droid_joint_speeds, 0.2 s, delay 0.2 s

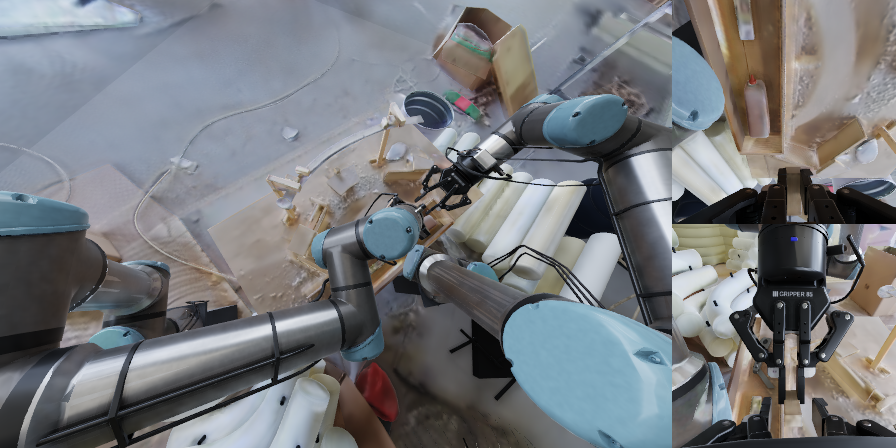R joints 61 -111 117 -50 -65 22, 236 -328 294, -36 68 -64, 88 47 0, 40. L joints 0 -66 88 -151 -72 -21, 220 -295 276, 31 -59 -74, 88 47 0, 15. Camera 74 -3 765, 29 -13 -95, -17 -98 9

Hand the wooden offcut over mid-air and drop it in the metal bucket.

[0.00, -0.01, 0.01, -0.01, 0.01, 0.00, 1.00, 0.00, 0.00, 0.00, 0.00, 0.00, 0.00, 1.00]
